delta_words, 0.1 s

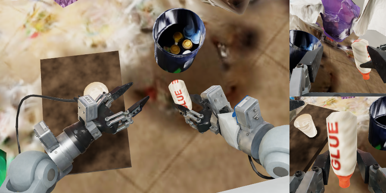R 91 901 265, -57 63 52, 76 16 63, 37. L -16 861 276, 77 4 64, 58 -48 -66, 66. Camera 1175, 0 96 29, 100 0 0

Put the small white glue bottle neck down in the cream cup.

R left 7 up 4 away 13 tipaway 4 ccw 4 tipright 1 close 37 L right 5 up 2 away 1 tipright 2 close 1
